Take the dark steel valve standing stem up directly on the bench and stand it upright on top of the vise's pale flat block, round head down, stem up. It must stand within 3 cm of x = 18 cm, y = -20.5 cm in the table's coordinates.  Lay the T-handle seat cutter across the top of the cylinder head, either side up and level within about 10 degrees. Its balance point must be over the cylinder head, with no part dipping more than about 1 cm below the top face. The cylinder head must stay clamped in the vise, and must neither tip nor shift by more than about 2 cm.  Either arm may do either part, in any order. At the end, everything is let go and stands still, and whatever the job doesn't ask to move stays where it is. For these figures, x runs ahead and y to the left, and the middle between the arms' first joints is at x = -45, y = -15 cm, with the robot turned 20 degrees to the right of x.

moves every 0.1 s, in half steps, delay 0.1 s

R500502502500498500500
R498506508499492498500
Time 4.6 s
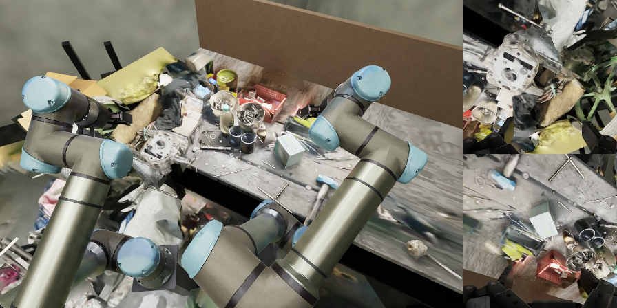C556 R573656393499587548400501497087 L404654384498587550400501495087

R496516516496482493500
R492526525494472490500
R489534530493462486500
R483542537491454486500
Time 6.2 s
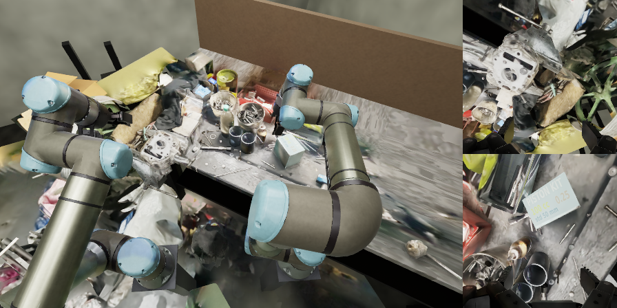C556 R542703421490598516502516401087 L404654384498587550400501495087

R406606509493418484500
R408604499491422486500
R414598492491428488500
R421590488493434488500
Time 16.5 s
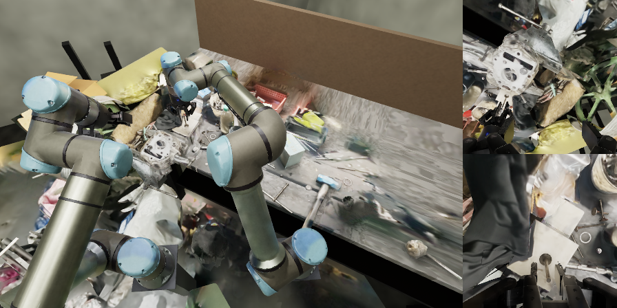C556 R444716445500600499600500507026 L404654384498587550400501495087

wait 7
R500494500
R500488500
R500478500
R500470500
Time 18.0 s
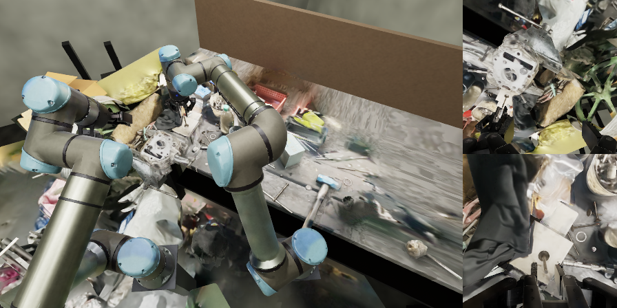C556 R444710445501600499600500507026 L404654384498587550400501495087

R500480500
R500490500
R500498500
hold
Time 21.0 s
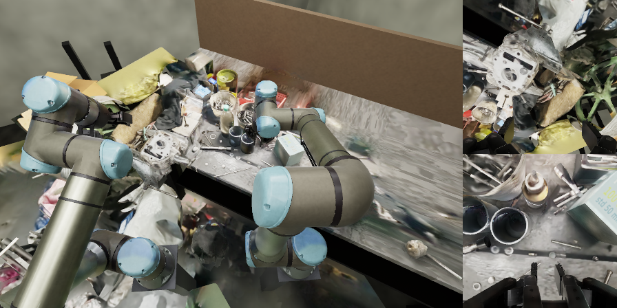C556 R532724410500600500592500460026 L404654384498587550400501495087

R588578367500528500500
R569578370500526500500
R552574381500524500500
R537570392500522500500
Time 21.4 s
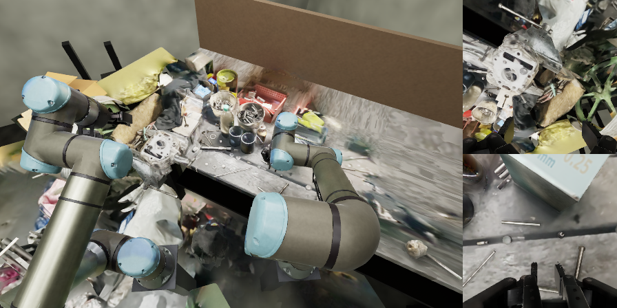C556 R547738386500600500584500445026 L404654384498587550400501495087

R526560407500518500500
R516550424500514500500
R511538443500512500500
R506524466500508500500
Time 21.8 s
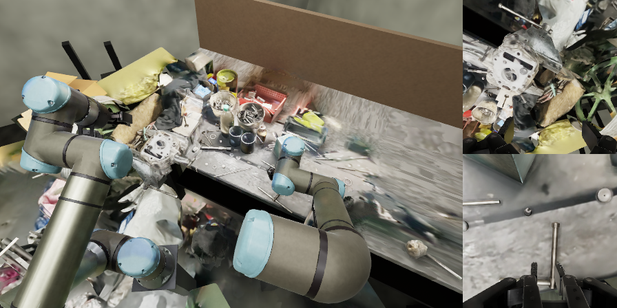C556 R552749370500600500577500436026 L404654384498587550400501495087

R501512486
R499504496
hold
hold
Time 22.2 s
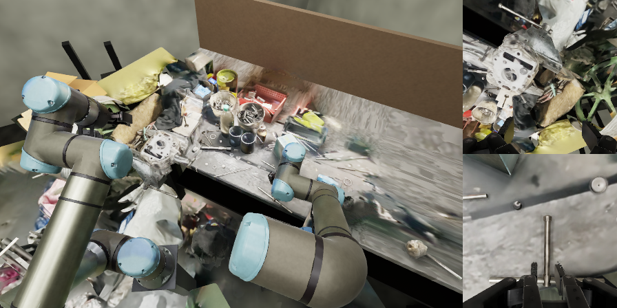C556 R553751367500600500575500434026 L404654384498587550400501495087

hold
R499512494
R498522489
R500530492
R501528496
R500528500
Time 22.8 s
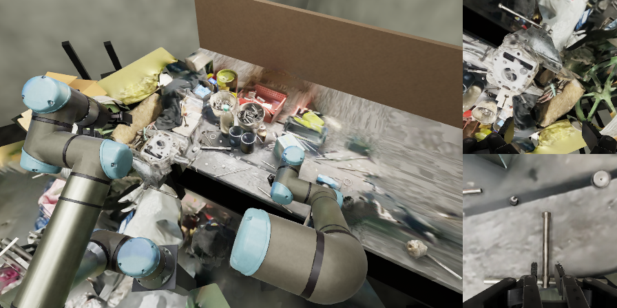C556 R552755366500600500575500434026 L404654384498587550400501495087

R500518500
R500514500
R500512500
R500514500
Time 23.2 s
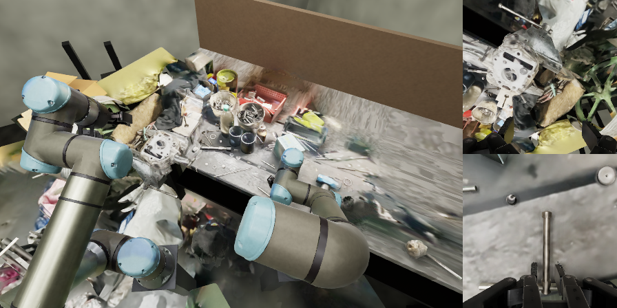C556 R552758366500600500575500434026 L404654384498587550400501495087

R500510500
R500506500
R500504498
R500502500500500500474
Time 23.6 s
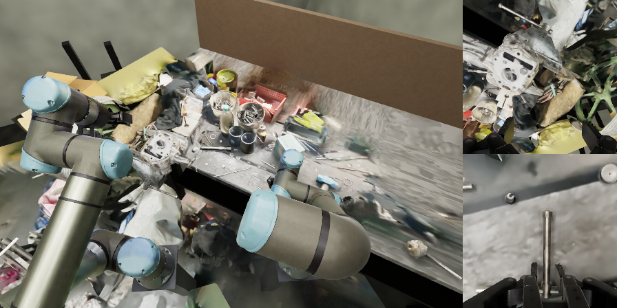C556 R553760366500600500575500434026 L404654384498587550400501495087

R500500500500500500474
R500500500500500500476
R500500500500500500490
R500500500500500500490
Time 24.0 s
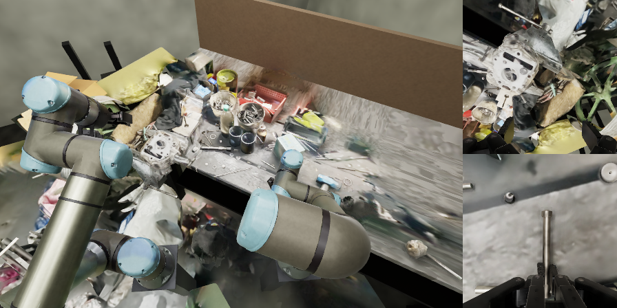C556 R553760366500600500575500434010 L404654384498587550400501495087

R500500500500500500490
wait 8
R500494500
R500488500
R500476502
R500470502
R500466502
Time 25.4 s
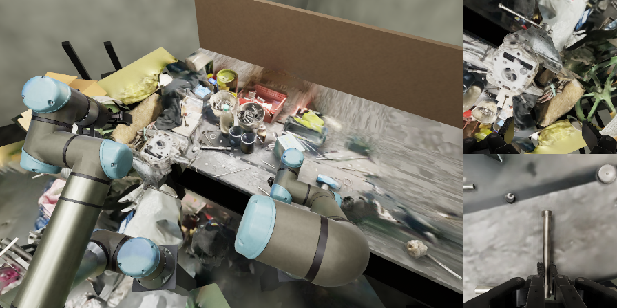C556 R552757366500600499575500434010 L404654384498587550400501495087

R500466500
R500478502
R500488502
hold
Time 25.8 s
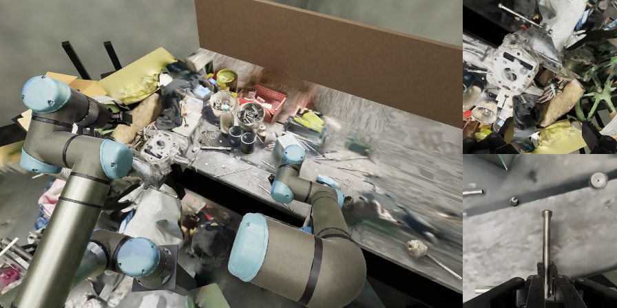C556 R552752366500600500575500434010 L404654384498587550400501495087

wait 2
R498494508
R490478524500496500490
R475456547500494500490
R453430571500490500490
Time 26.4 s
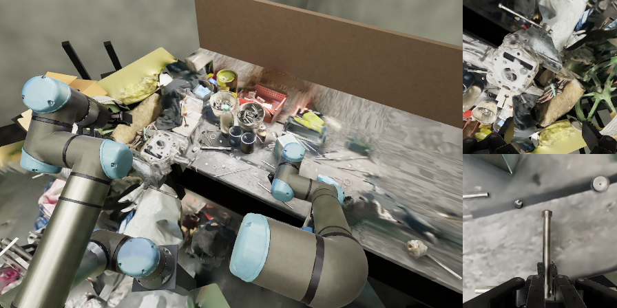C556 R551750368500600500576500435010 L404654384498587550400501495087

R430410589500488500490
R404394597500484500490
R375382596500484500490
R349374586500482500490
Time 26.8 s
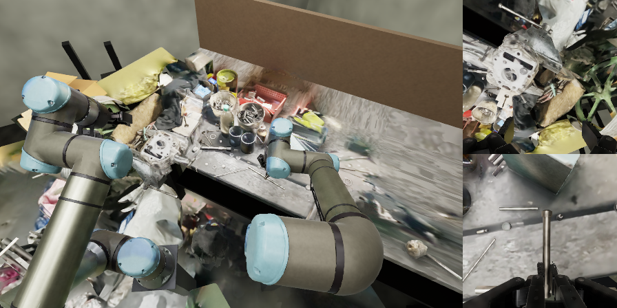C556 R538733384500600500581500441010 L404654384498587550400501495087

R326370570500482500490
R312370549500482500490
R305376525500482500490
R313384502498484500490
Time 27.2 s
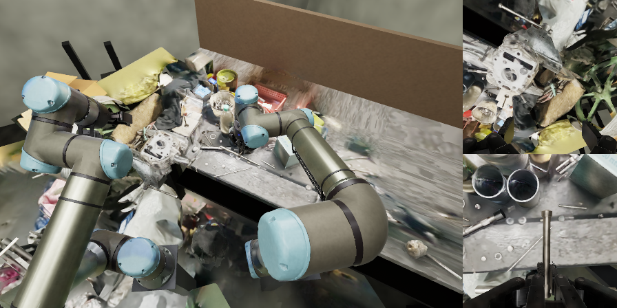C556 R507710396500600500587500451010 L404654384498587550400501495087

R327400483498484500490
R354416472500488500490
R388440470500490500490
R431462480
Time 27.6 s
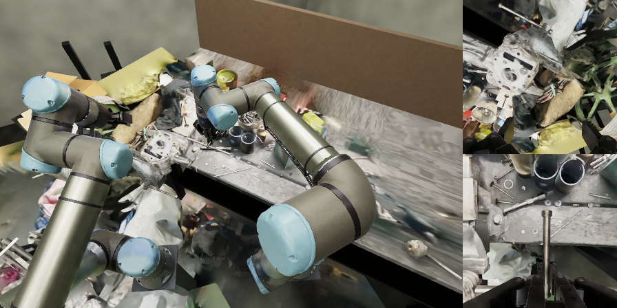C556 R477692393500600500591500459010 L404654384498587550400501495087

R471486491
R494498499
hold
hold
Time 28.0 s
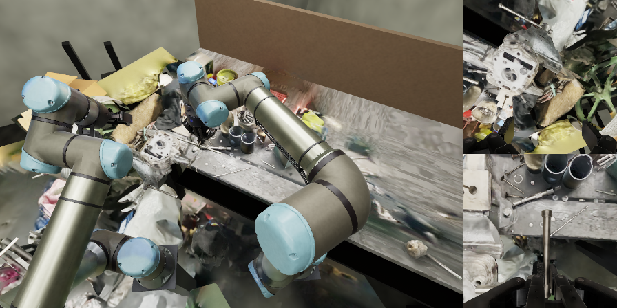C556 R471688392500600500592500460010 L404654384498587550400501495087

hold
R484498507
R439492523
R380484540500504500490
R333488546500506500490
R319498536500508500490
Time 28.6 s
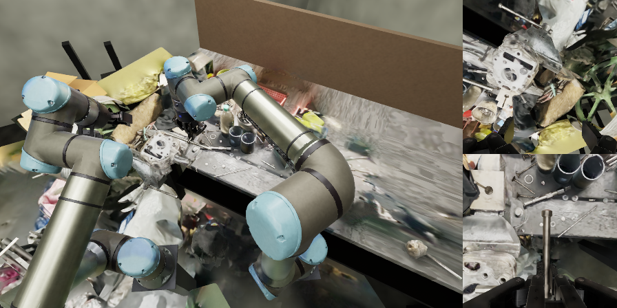C556 R458687396500600500591500459010 L404654384498587550400501495087

R335508521500506500490
R385510510
R446506504
R485502501
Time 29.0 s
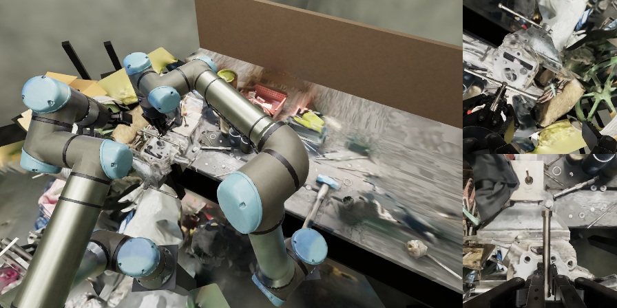C556 R431688400500600500590500456010 L404654384498587550400501495087

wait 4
R502510492
R505520487
R506522485
R502518492
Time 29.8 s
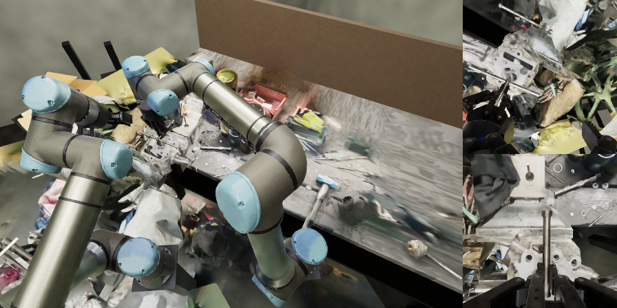C556 R431690399501600500590499456010 L404654384498587550400501495087

R501520496
R500516498
R502514499
R500508500
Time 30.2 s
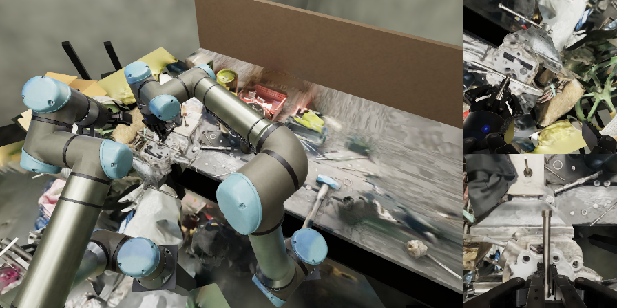C556 R431694398500600500590499456010 L404654384498587550400501495087

R500510500
R500506500
R500506500
R500504500
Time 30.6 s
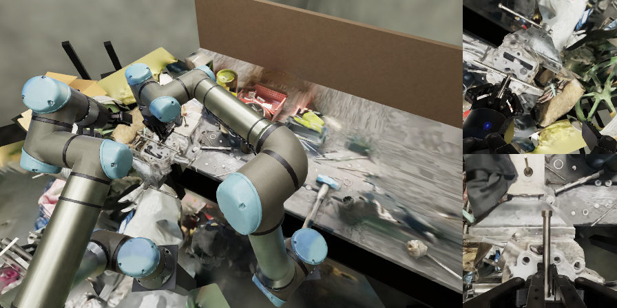C556 R431695398500600500590500456010 L404654384498587550400501495087

R500502500
hold
R500502500500500500514
R500500500500500500514
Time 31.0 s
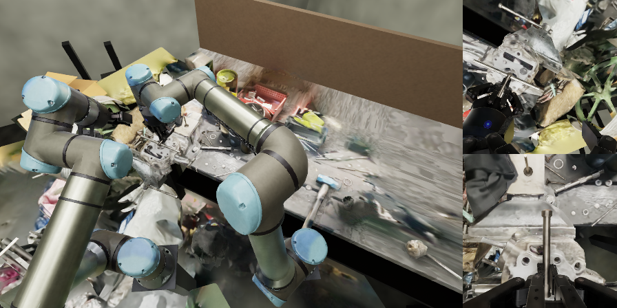C556 R431696398500600500590500456010 L404654384498587550400501495087

R500500500500500500514
hold
R500494500
R500488500
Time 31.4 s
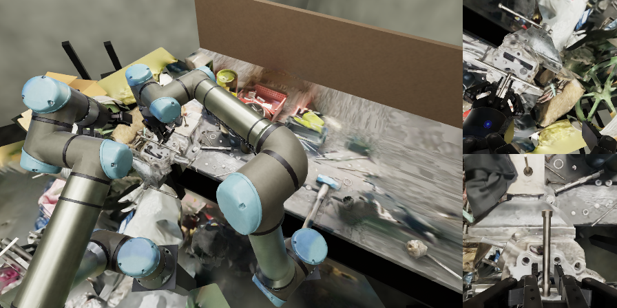C556 R431696398500600500590500456024 L404654384498587550400501495087

R500480500
R500476500
R500470500500500500540
R500466500500500500540
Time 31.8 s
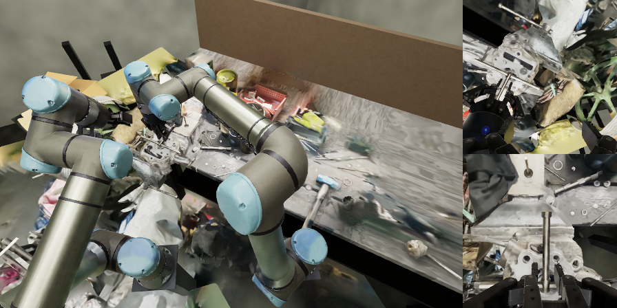C556 R431693398500600500590500456025 L404654384498587550400501495087

R500462500500500500540
R500470500500500500540
R502482499500500500535
R502494499500500500522
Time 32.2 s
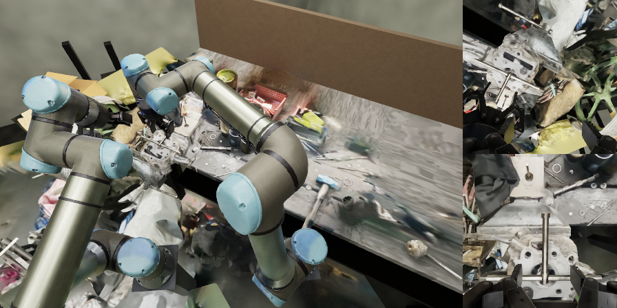C556 R431687399501600500590499456072 L404654384498587550400501495087

R500498500500500500508
hold
hold
hold
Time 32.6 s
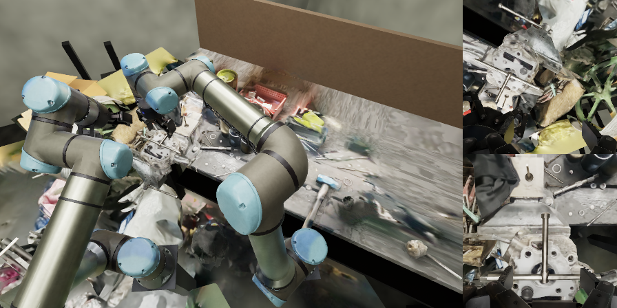C556 R431687399501600500590499456087 L404654384498587550400501495087

hold
R558470517500508500500
R679412542500524500500
R789366545502540500500
R716400523501530502500
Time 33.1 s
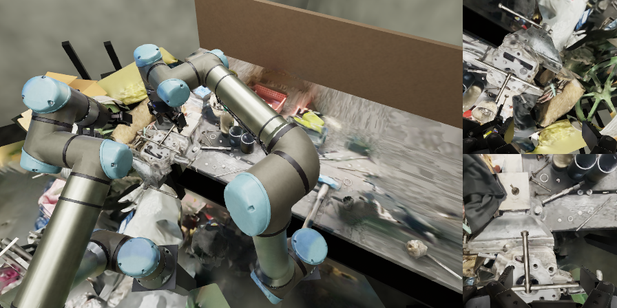C556 R449678403501600499586499448087 L404654384498587550400501495087

R646438499502520500500
R550480497500506500500
R542484497500506500500
hold
